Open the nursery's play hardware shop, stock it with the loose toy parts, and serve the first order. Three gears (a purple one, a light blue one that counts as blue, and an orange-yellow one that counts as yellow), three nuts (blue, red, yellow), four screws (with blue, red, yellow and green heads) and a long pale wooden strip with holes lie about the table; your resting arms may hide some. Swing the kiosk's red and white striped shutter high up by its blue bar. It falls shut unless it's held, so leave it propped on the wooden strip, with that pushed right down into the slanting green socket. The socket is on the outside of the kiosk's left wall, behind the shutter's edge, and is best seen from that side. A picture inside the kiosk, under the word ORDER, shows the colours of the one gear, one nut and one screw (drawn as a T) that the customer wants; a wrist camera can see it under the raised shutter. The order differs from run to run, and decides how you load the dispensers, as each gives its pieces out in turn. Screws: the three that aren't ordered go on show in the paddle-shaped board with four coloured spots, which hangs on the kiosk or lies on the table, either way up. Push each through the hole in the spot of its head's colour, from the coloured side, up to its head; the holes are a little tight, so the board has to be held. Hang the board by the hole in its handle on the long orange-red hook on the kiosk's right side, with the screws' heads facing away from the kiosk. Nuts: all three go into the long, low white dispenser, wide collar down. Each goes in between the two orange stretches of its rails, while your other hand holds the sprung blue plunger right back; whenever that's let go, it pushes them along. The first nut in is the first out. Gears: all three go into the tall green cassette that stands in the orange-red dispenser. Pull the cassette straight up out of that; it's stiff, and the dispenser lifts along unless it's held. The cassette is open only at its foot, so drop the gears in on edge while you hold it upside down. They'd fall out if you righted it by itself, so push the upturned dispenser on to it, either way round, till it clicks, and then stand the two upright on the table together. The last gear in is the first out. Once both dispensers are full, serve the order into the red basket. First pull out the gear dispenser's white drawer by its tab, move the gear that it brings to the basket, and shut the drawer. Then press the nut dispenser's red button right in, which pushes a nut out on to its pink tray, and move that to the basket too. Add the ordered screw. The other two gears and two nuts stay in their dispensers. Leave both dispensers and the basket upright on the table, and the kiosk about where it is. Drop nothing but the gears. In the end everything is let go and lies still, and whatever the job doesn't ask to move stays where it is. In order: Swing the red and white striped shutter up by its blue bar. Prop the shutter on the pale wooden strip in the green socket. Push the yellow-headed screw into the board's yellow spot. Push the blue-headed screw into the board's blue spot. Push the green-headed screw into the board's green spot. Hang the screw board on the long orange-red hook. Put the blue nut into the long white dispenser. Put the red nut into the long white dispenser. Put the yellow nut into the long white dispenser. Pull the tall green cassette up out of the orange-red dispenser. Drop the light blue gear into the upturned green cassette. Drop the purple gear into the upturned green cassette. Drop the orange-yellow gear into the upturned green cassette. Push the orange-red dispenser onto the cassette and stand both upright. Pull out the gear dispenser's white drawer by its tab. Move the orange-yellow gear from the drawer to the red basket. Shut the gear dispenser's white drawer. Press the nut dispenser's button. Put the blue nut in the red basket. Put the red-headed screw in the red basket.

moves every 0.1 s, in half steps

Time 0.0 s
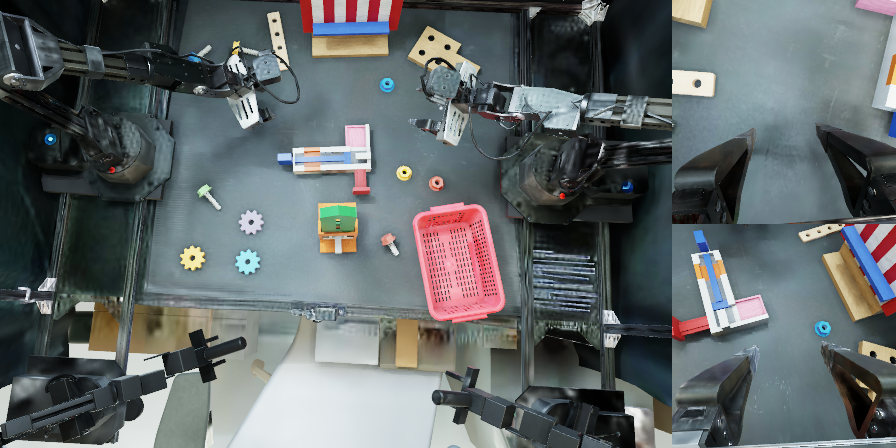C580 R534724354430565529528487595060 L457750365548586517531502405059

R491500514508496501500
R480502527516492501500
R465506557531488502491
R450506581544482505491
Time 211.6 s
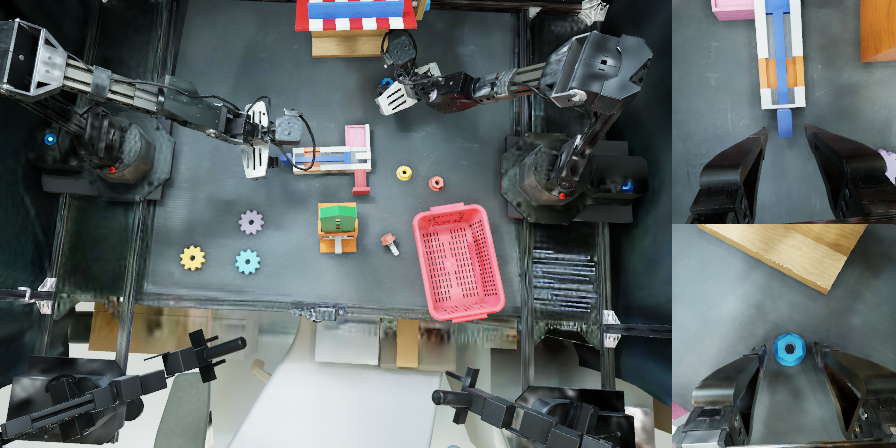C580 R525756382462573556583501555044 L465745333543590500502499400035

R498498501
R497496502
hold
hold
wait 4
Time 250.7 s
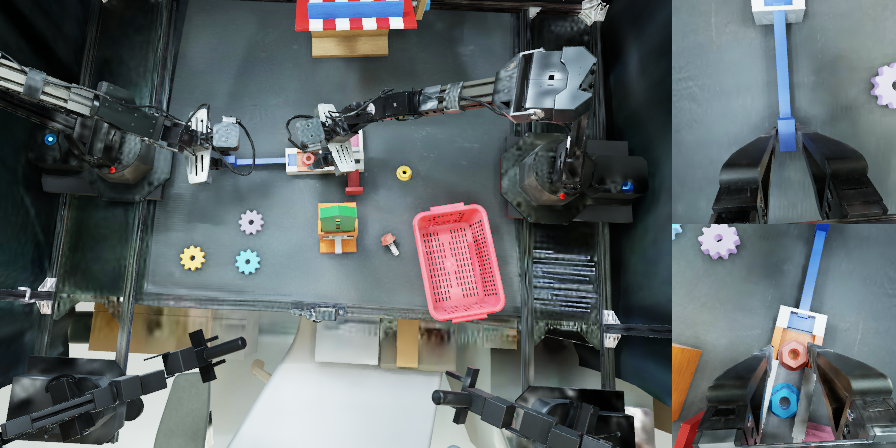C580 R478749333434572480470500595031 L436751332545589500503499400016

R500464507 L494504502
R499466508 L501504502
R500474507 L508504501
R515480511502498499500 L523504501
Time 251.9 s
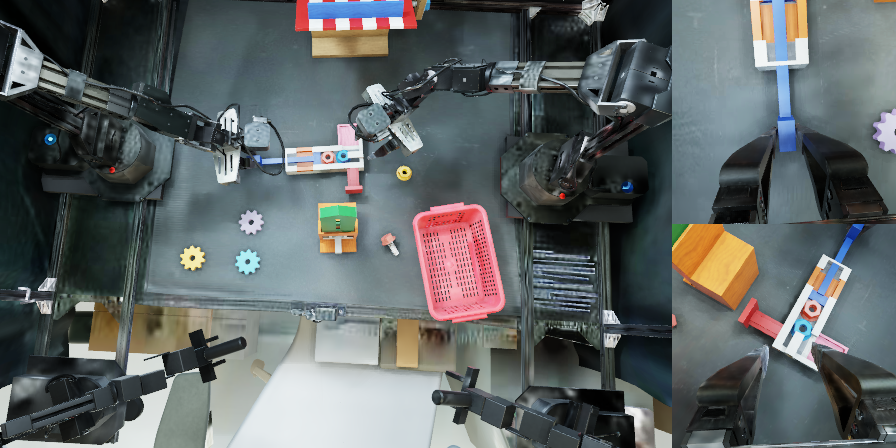C580 R511735334446577466441495581040 L450752332543590500503499400016

R641566494493446490500 L510502500
R623562485488450497500 L497500500
R604558476483458500500 L487502499
R568552475484474499500 L464502499
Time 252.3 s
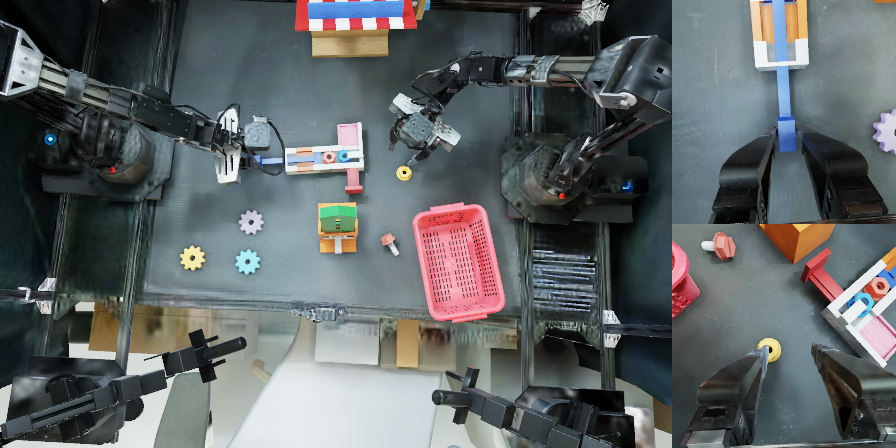C580 R528742332458576450420495560040 L450752332543590500503499400016

R544552478485486496500 L447498499
R525546484489496495500 L434500498
R516538491491500494500 L434500498
R512530496494504492500 L449502498
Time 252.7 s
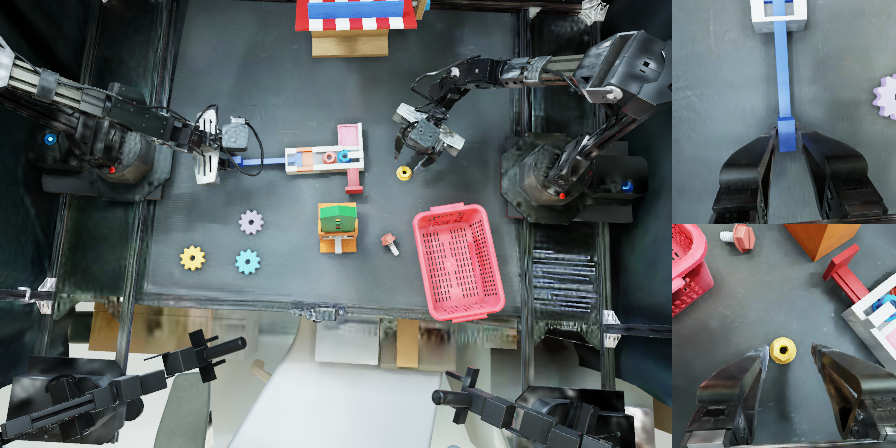C580 R531748329461573444416496554040 L438752332543590500503499400016

R513522498494504492500 L466500500
R515520497495502494500 L483500500
R515518497494502495500 L493500500
R515518497493502493500 L496500501
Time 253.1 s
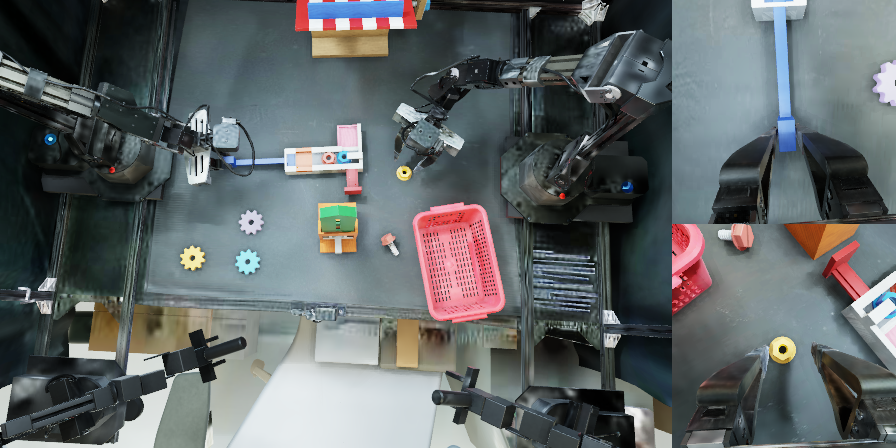C580 R531748329461573445416496554040 L435752332544590500503499400016

R515518497494502492500 L497502500
R513518498494502492500
R513518498495502494500
R513516498495502494500
R513516498495502494500
R514516495494502495500
R512516496494502495500
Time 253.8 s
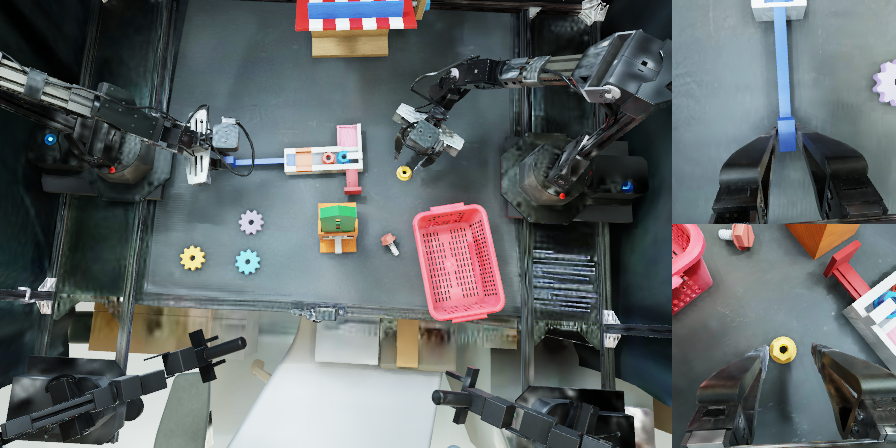C580 R531748329461573445416496554040 L435752332544590500503499400016

R513516498495504494500
R513518498494502492500
R515516497494502492500
R513516498495502494500
R512516496494502495500
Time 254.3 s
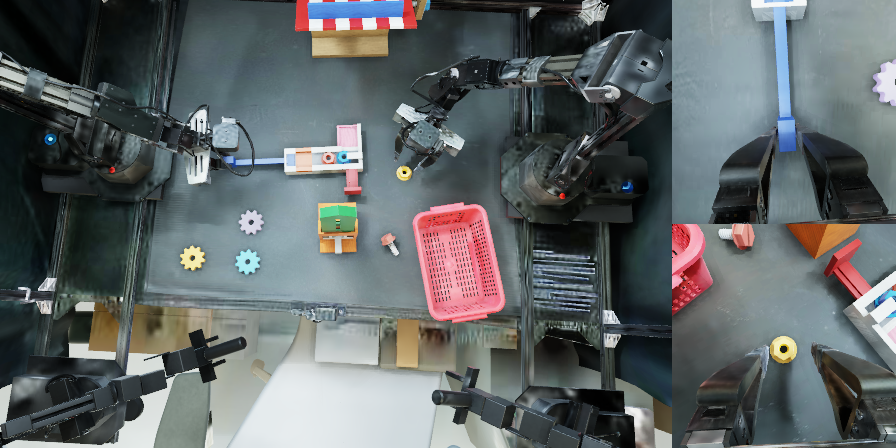C580 R532748329461574445416496554040 L435752332544590500503499400016

R510516497494502495500
R512516496494502495500
R513516498495502494500
R507510500496502495500
R502504503497502500500
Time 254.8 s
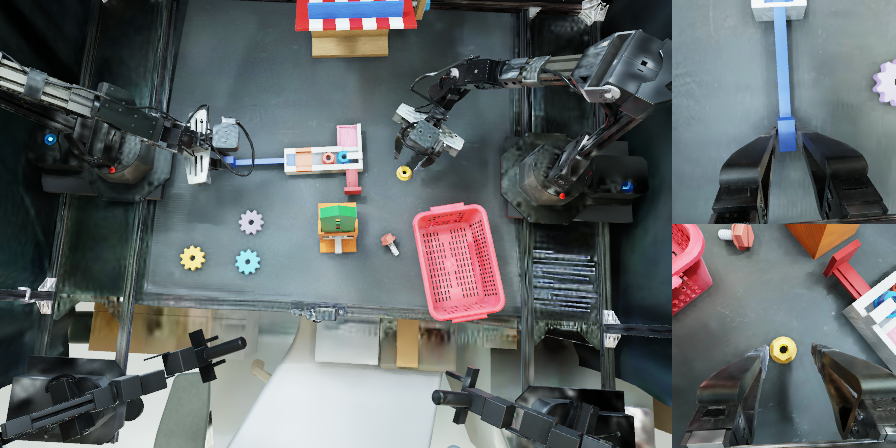C580 R531748329461573445416496554040 L435752332544590500503499400016

R502504503
R504508502
R507510503496502495500
R507510503
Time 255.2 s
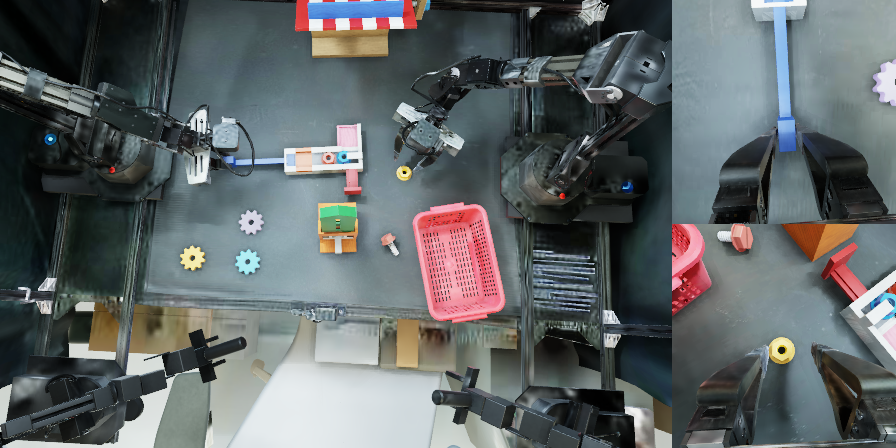C580 R531747329460573445416495554040 L435752332544590500503499400016

R507510503
R506510501
R506512501495502496500
R506510501
R506510501
R506512501496502495500
R506512501496502495500
R508512501
R507512503
R507510503495502496500
R507512503
R506512501
R506510501
R506510501
R507512503
R507512503
R508512501496502495500
R506510501
R506512501
R507520500496502495500
R509528499495502496500
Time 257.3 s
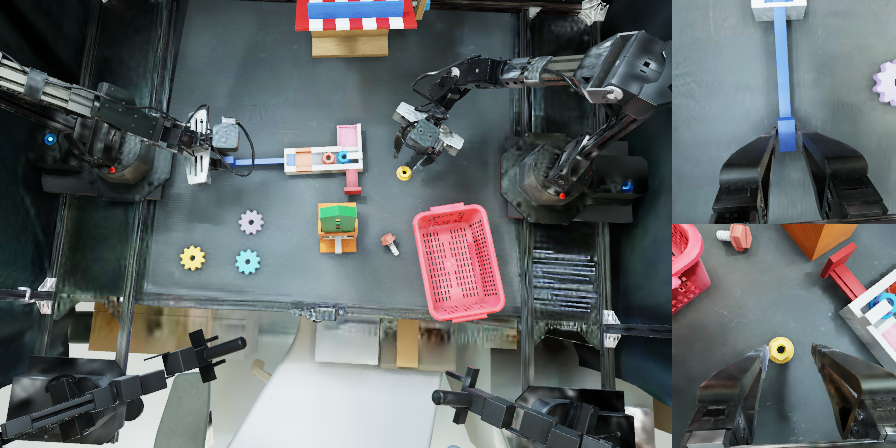C580 R531748330460573445416494554040 L435752332544590500503499400016

R513544493494502495500
R516554488494504492500
R521556485493504490500
R520554483493502490500
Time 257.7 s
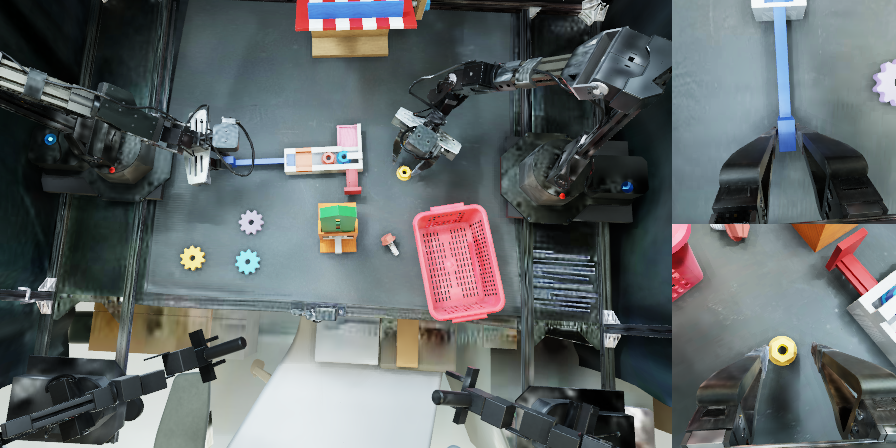C580 R531752329459573445417495555040 L435752332544590500503499400016

R518544484493502490500
R517536485493502490500
R518526487494500492500
R516522491495500494500
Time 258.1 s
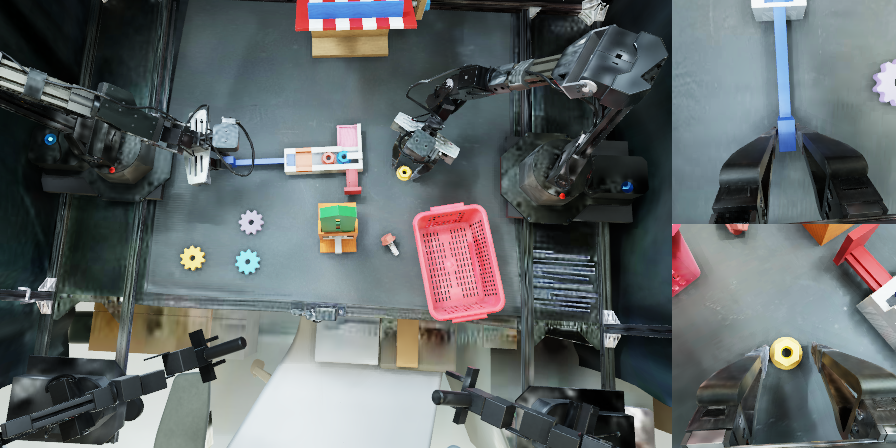C580 R531756328460573445417496555040 L435752332544590500503499400016

R517520493495500494500
R517518493495502494500
R513506493494502492500
R506496495494500492500
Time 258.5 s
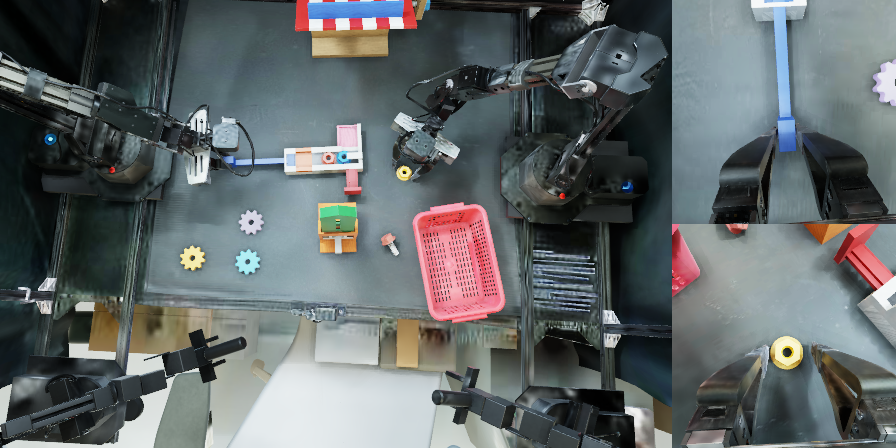C580 R531756328461574445417497555040 L435752332544590500503499400016

R508496497495500494500
R506502498
R508508497
R509510496
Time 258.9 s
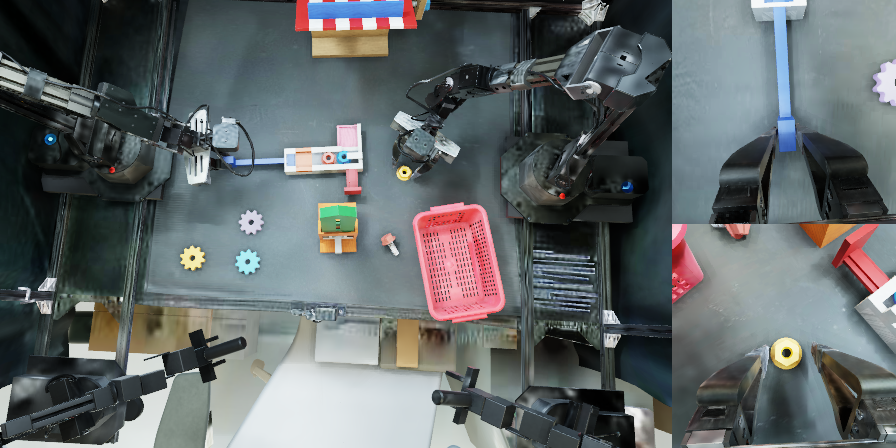C580 R531755328461574445417498555040 L435752332544590500503499400016

R508510497
R508510497
R508510497
R508510497
R508510497
R508510497
R508510497
R508510497
R508510497
R508510497
R513518498
R516526498
R516526498
R516522495495500494500
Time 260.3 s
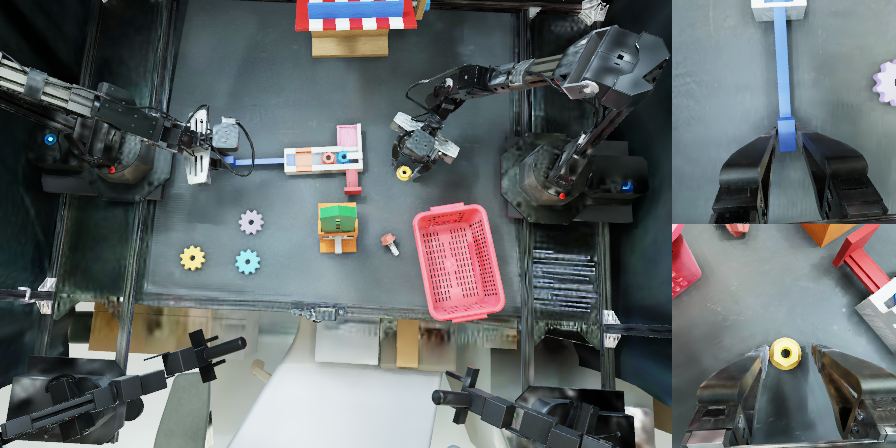C580 R531755328461574445416496554040 L435752332544590500503499400016

R516518495495500494500
R516518495495500494500
R514510495495500494500
R508500494495502494500
R508500494494502495500
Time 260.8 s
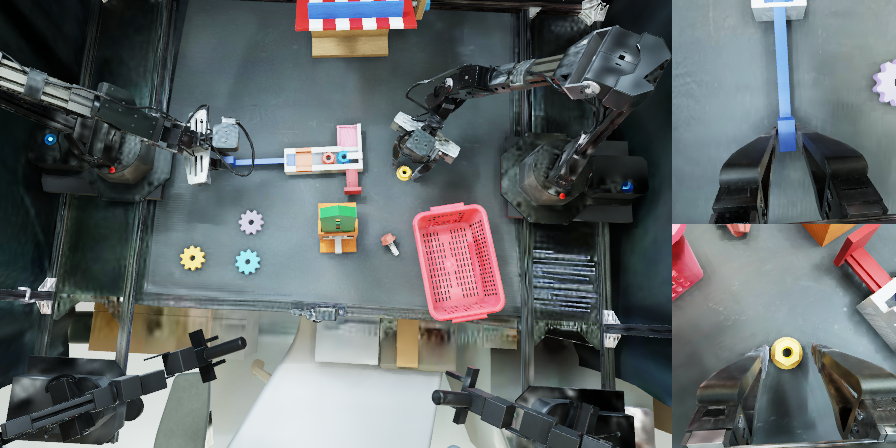C580 R531755328461574445416497555040 L435752332544590500503499400016

R506504495495500496500
R508508497
R508510497
R509510499
R508510497
R508508497
R509510499496502495500
R508510497
R508510497
R508510497
R509512499
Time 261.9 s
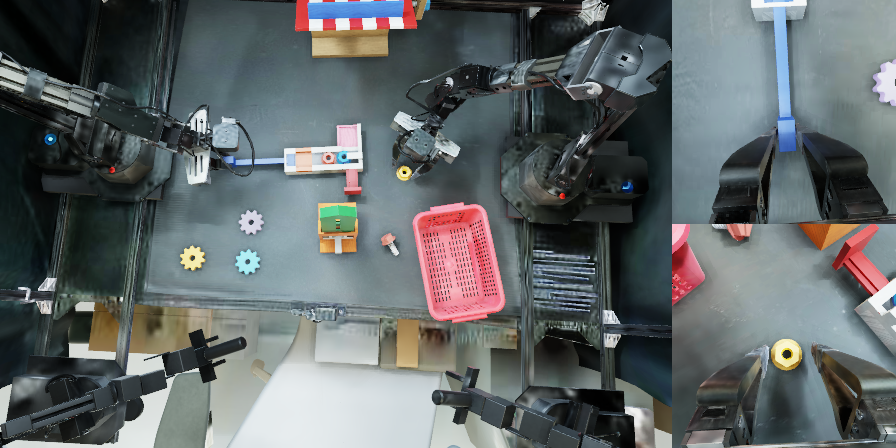C580 R531754327461574444416497555040 L435752332544590500503499400016

R509510499
R516522498
R522530496
R522530496496502495500
R521526495495502494500
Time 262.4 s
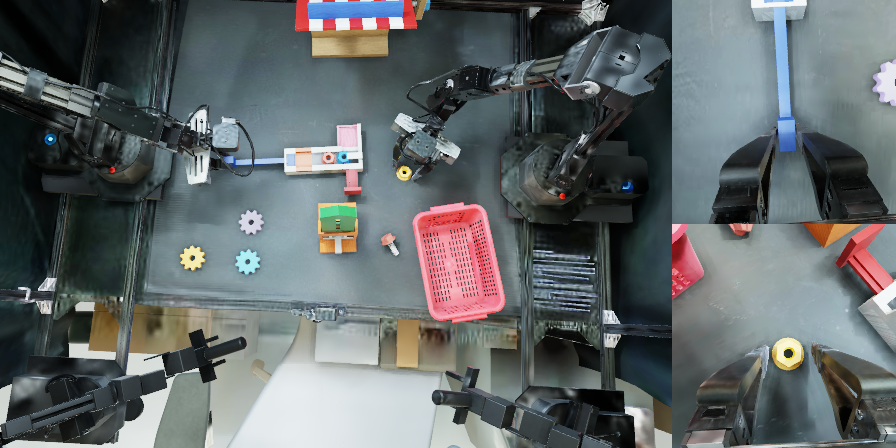C580 R531756327461574445416496554040 L435752332544590500503499400016

R519520499495502494500
R518518497494502492500
R510508497494502492500
R503496498494502492500
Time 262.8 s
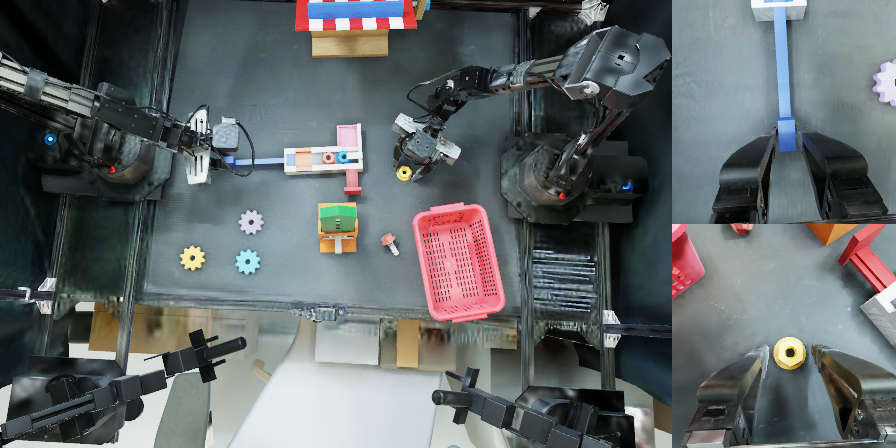C580 R532756327461574445416497554040 L435752332544590500503499400016

R502496499494502495500
R504502499
R506508498
R508510497
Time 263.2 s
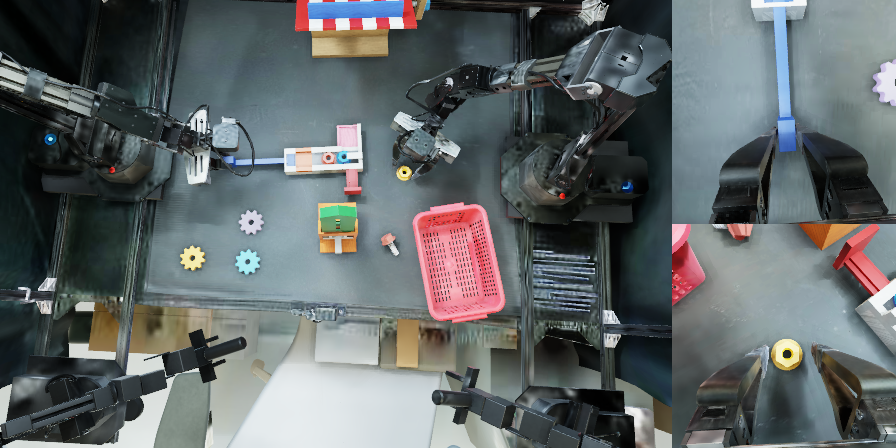C580 R531754327461574444416497555040 L435752332544590500503499400016

R508510497
R508510497
R509510499
R509510499
R509510499
R509510499
R508510497
R508510497
R507508500
R507508500
R507508500
R507508500
R507508500
R506508501
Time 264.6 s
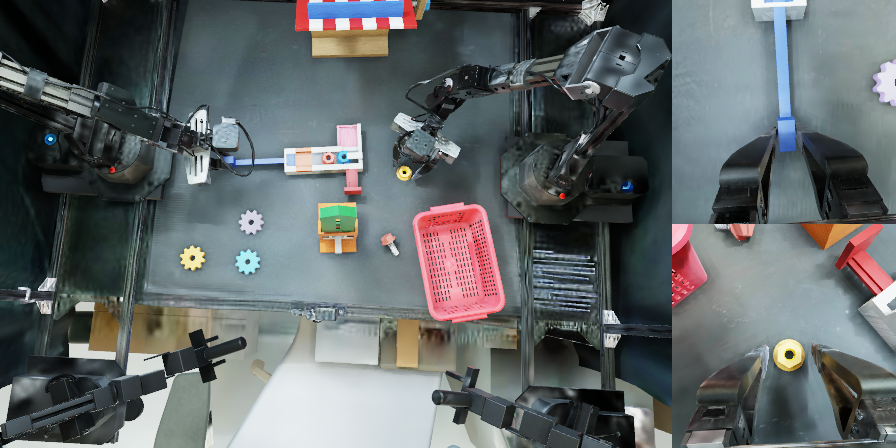C580 R532755327462573443416499554040 L435752332544590500503499400016

R504506499
R503504500
R503504500
R504504502
R504502502
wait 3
R504502502
hold
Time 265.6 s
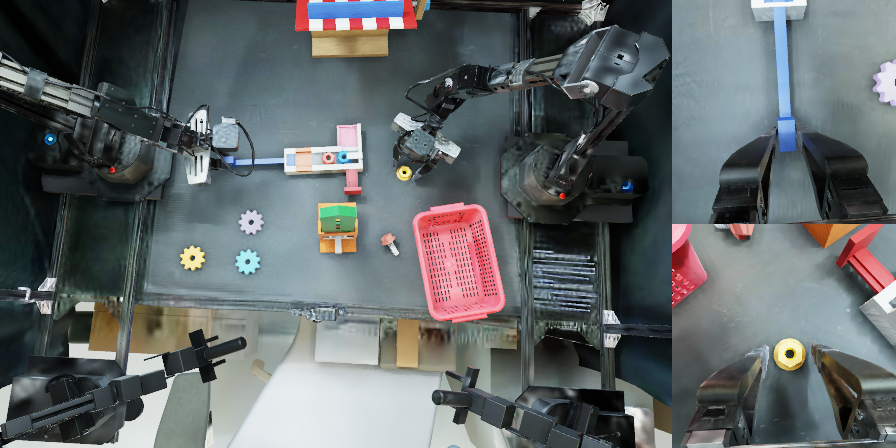C580 R532755327462573443416499555040 L435752332544590500503499400016

hold
hold
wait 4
R500500500500500500472
R500500500500500500472
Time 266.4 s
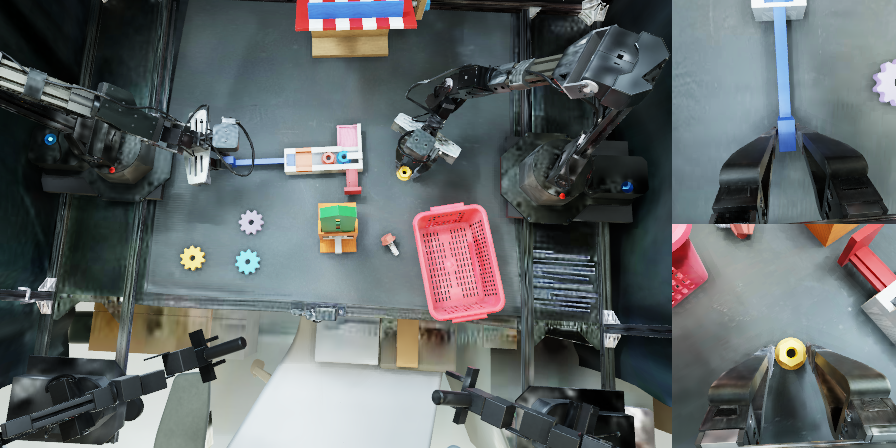C580 R532755327462573443416500555024 L435752332544590500503499400016

R500500500500500500483
R500502500502500499495
hold
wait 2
R499502498503500500507
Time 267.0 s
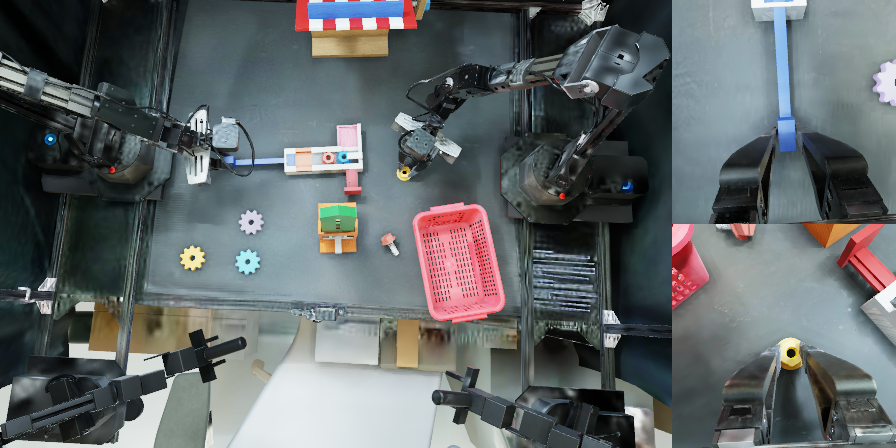C580 R532755327462573443416500555016 L435752332544590500503499400016

hold
hold
hold
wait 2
R500494500
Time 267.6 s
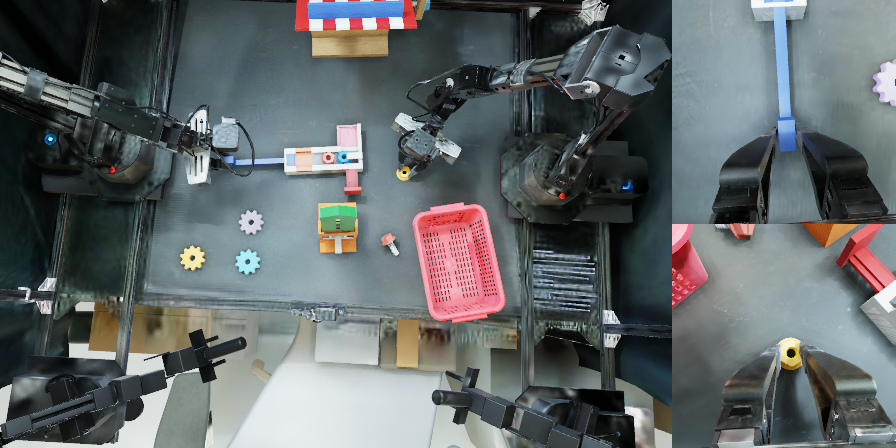C580 R532755327462573444417499555016 L435752332544590500503499400016

R500484500
R497466502
R491446504500502500500
R467428516503512498500
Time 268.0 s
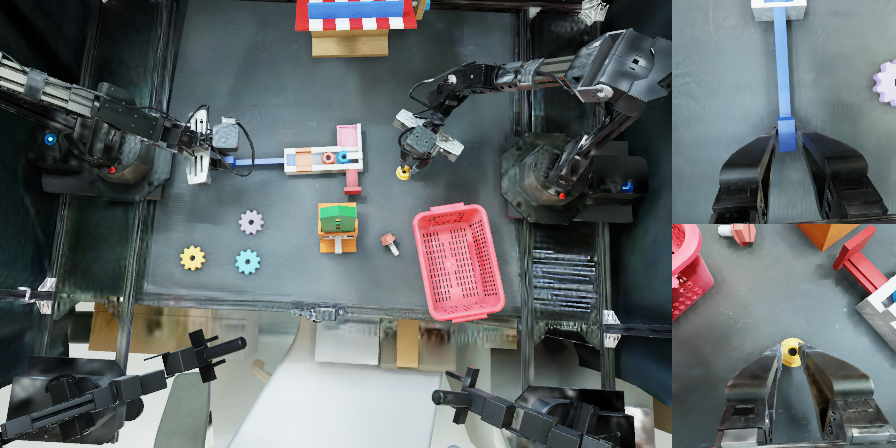C580 R532750328463575445418502558014 L435752332544590500503499400016

R450420526508520497500
R423414536512532496500
R403412540513540498500
R380424535511542502500
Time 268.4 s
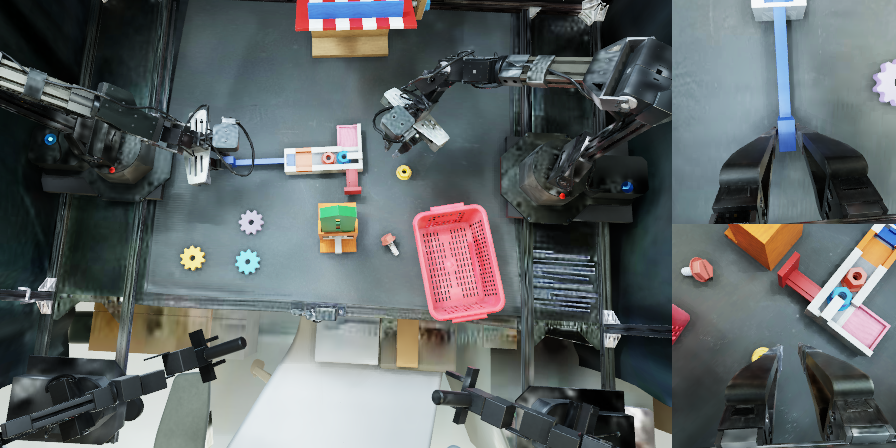C580 R520738334456580458434504575014 L435752332544590500503499400016

R366438530509542509500
R353468512504538512500
R346488503501536514500
R350502490499532516500
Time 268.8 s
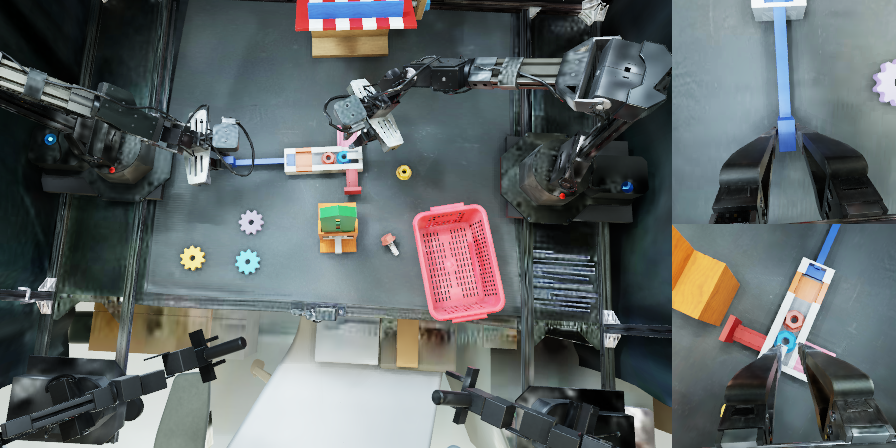C580 R497736337445579472455500590014 L435752332544590500503499400016

R357508483497530517500
R385514482496524515500
R412518485497518512500
R445522493498510511500
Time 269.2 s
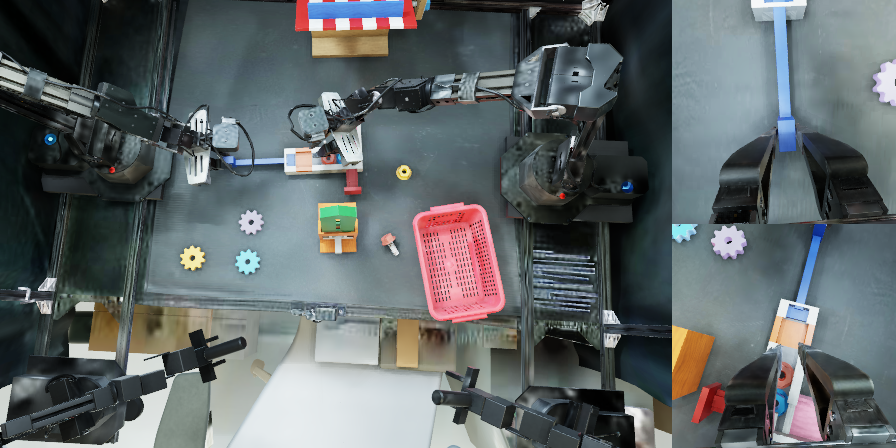C580 R481742335438575479468500595014 L435752332544590500503499400016

R466520495499504508500
R479510498500502507500
R484502499502502506500
R488494497
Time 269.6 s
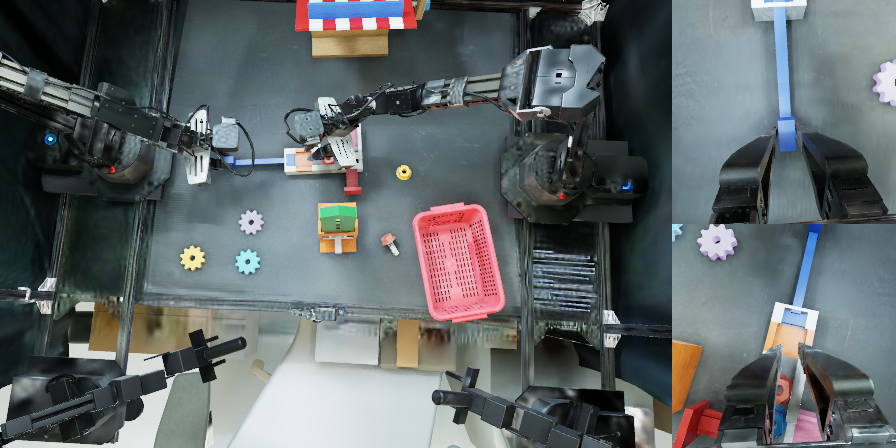C580 R478747335436574480471500596014 L435752332544590500503499400016

R491488494
R494488492
R494486495
R492486496
